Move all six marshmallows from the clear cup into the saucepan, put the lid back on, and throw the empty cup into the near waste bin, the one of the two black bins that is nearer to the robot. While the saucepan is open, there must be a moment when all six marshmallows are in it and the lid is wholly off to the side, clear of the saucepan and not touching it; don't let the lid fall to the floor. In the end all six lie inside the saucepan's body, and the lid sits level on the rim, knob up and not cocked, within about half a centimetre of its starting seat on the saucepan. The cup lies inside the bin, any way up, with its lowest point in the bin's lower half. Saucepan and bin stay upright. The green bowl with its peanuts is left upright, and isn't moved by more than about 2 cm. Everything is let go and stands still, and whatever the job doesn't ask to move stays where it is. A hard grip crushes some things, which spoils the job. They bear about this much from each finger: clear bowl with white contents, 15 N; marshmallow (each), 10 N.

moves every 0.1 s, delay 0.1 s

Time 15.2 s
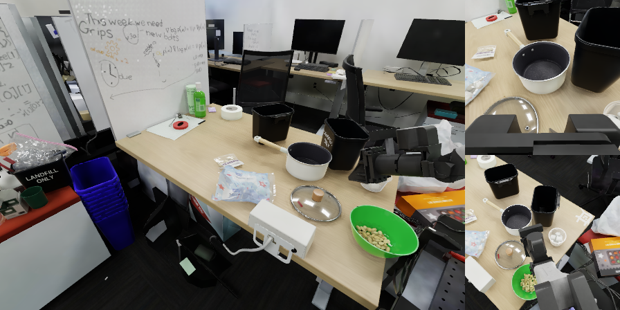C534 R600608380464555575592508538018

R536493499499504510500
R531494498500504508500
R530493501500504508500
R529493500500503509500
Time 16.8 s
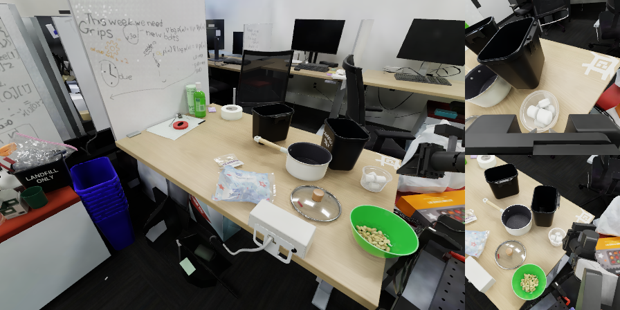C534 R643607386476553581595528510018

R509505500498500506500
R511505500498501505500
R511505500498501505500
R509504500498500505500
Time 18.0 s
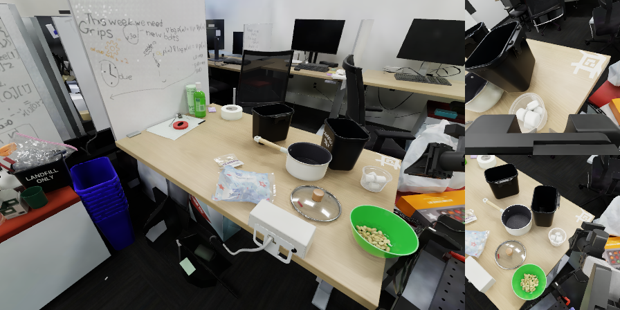C534 R650608388477553581594533506018

R501503499499500503500
R501503499
R500501499
hold
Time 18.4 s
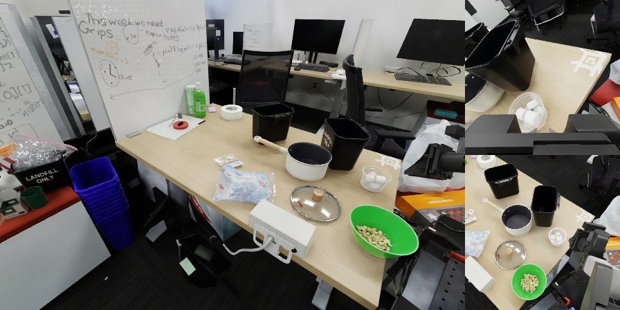C534 R651609387475554581594535506018

hold
hold
hold
R498504508
R497507516
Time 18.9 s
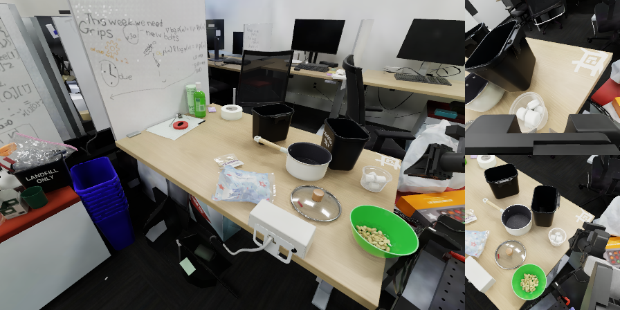C534 R650609387475554581593536506018

R495511526
R494511530
R493506525503500498500
R493505522503501497500
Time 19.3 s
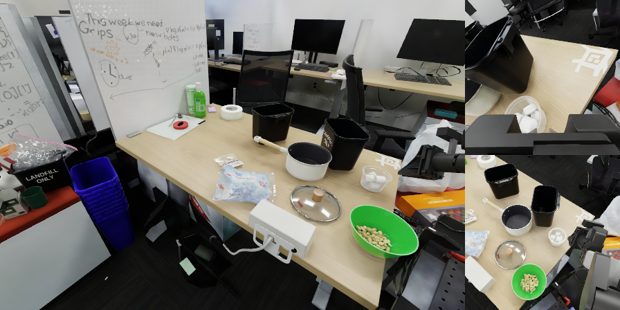C534 R650614393473555579592538505018

R496504521504502497500
R497504522504502496500
R497503519504502496500
R497503515503502496500
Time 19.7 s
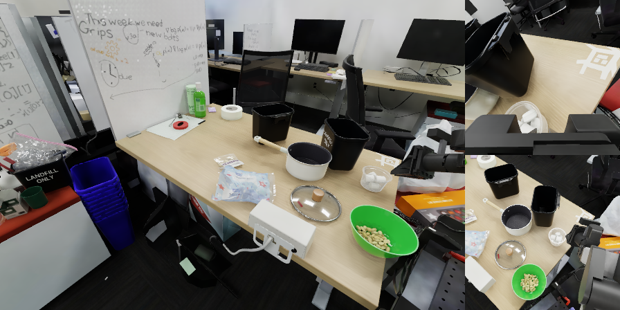C534 R648617397472555579592538506018

R498502514504502496500
R498503514504502496500
R497504513503502497500
R497504513503502497500
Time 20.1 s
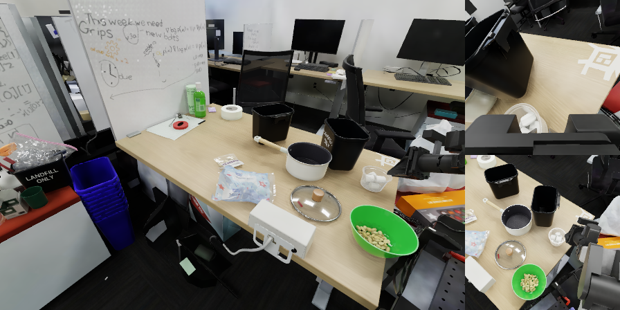C534 R647619399472555579592538506018

R497502512504502497500
R498499511504502496500
R499497510504502496500
R500496509504502496500
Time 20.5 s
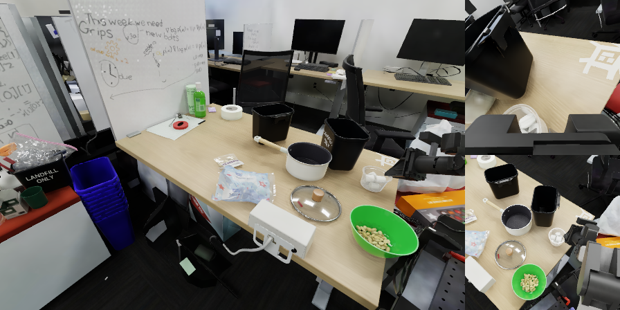C534 R646621400472555579592538506018

R500497508503502496500
R500497508503502496500
R500497507503501497500
R500498505
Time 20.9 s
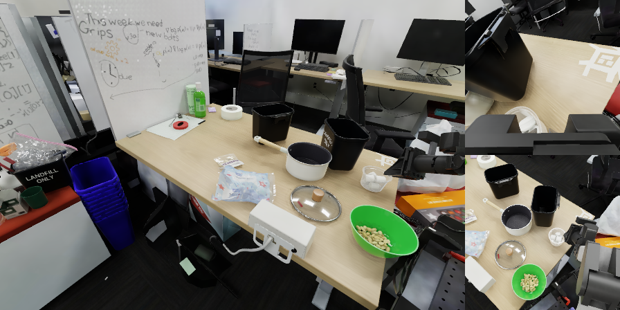C534 R646621401474554580593537506018

R501499503
hold
hold
hold
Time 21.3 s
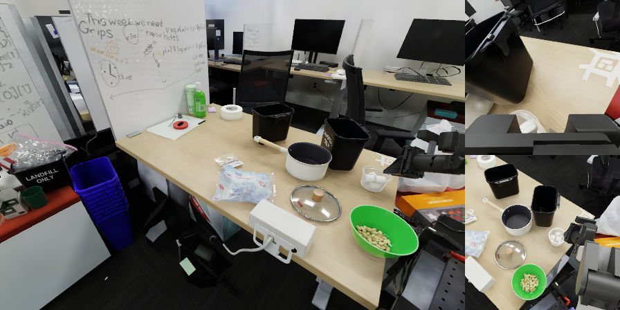C534 R646620402475553581593535506018

hold
R499500499499500500488
R500500499499500500488
hold
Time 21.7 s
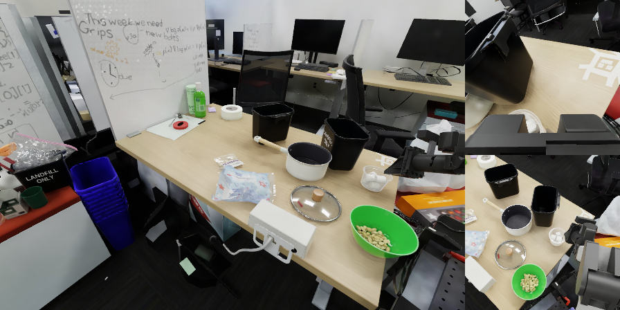C534 R646620402475553581593535506007

hold
hold
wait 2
R500499499
R498487497
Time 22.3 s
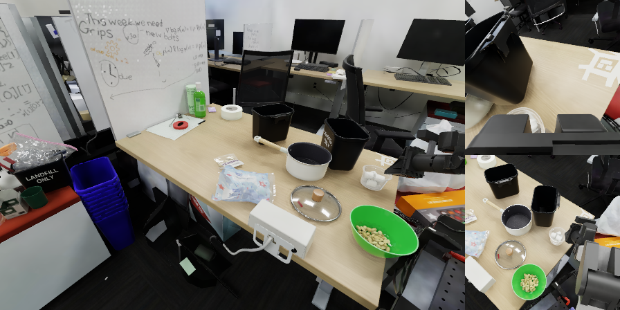C534 R646620402475553581594535506005

R496476494
R492458491
R488440489501499499500
R477428492505497496500
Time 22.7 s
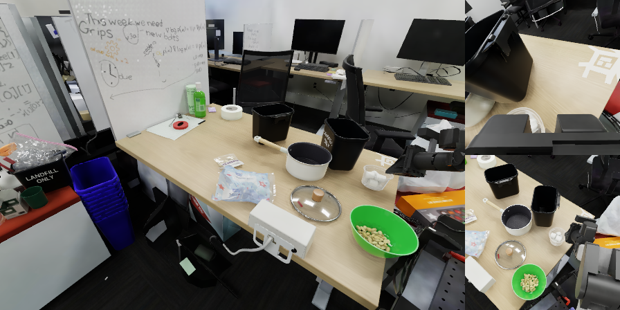C534 R645616401475556579594535504005

R467429493506495493500
R453443495506492489500
R445456497506490485500
R450465500506491484500
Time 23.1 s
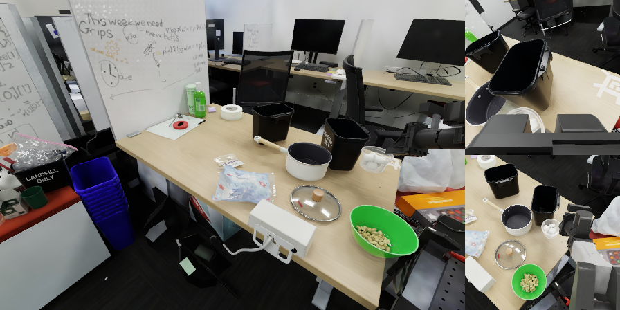C534 R633596401473552581595528513005

R460465503507492484500
R470462506509494485500
R485465506509497488500
R482464508510496488500
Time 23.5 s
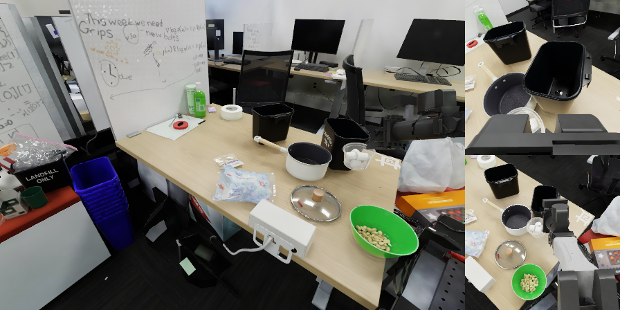C534 R617591401471554579596514526005

R476464508511495487500
R470463510511493486500
R464464513512491485500
R465469515512491483500
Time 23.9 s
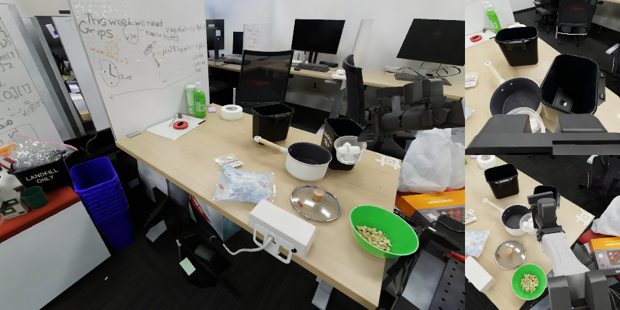C534 R607584403471551581594501533005

R476479514510493485500
R477493517508492483500
R476504519507491480500
R483507515505493484500
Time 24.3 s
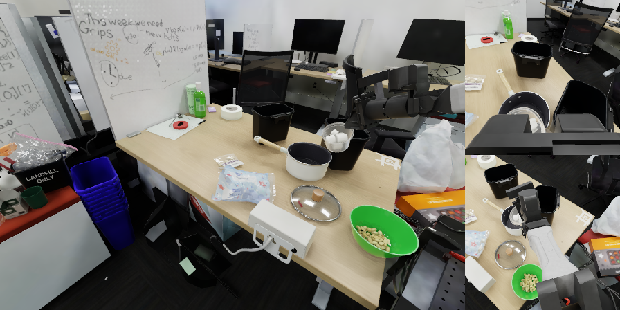C534 R596576409469546584589484542005

R481507517506492483500
R481505521508491482500
R486501522508493485500
R485503521508492485500
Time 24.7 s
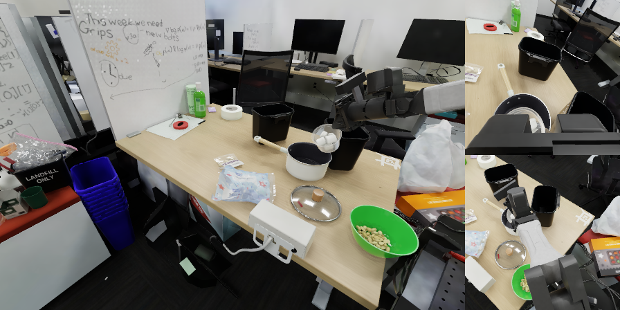C534 R588579414469547583581468548005

R487504518507492486500
R486503520508492487500
R489503515506493489500
R490503513506494490500
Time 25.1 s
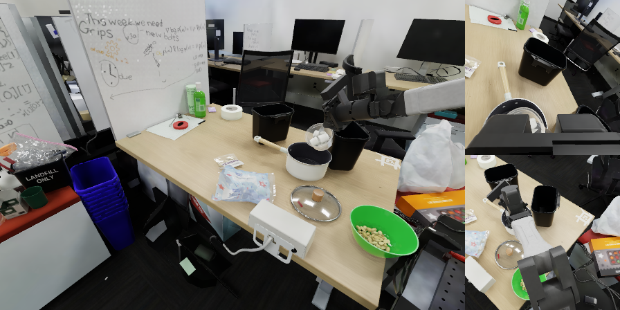C534 R584581420468546583573456553005

R491501512505495492500
R492501512505496493500
R493501510505496493500
R493502509504496494500
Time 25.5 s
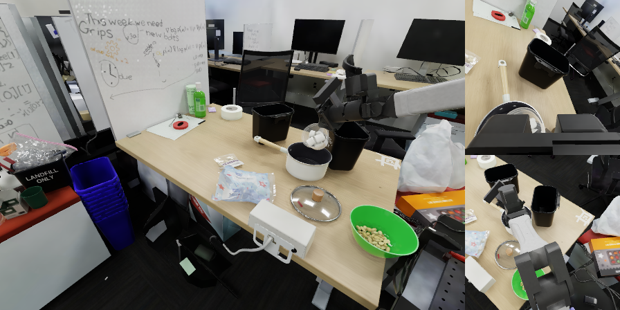C534 R581582423467545583567449554005

R493502509504496494500
R492501509504496494500
R494501507503497495500
R496501505503498496500
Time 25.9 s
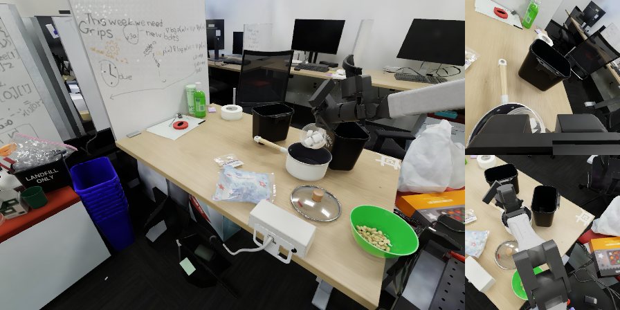C534 R579583425467545583562444555005

R498501503502499497500
R499501502
R498500502
R498501502
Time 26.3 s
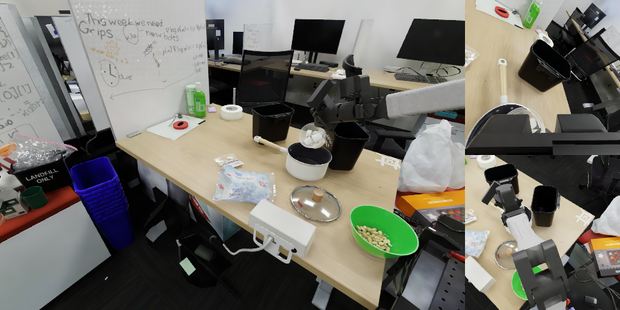C534 R579583426467545583561443555005

R498500502
R499500501
R499498502
R500497502
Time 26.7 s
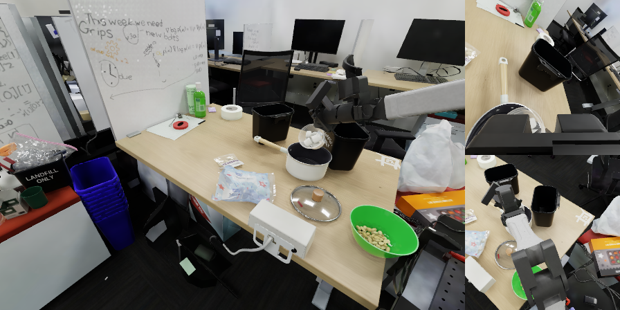C534 R579583426467545583559442555005

R500497502
R500498501
hold
R497503499504497495500
R494507498508494489500
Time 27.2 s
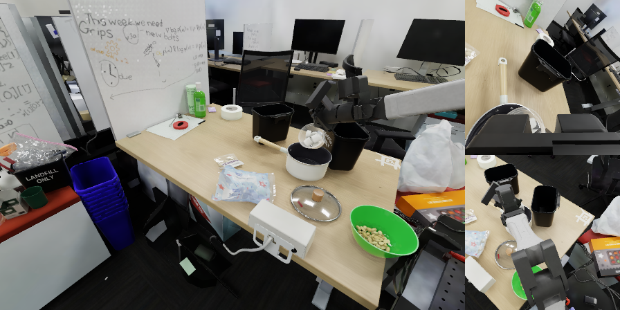C534 R579583426467545583559441555005

R492511496511491484500
R491520492512490480500
R493525491512490478500
R495524492513490477500
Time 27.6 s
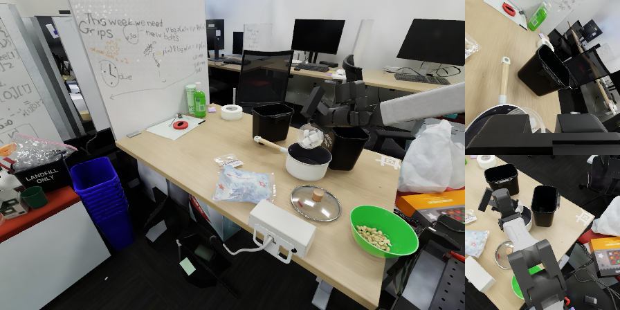C534 R576583426466540585548430553005

R497520494514491478500
R498517495515491478500
R499515495516491478500
R499514494517491478500
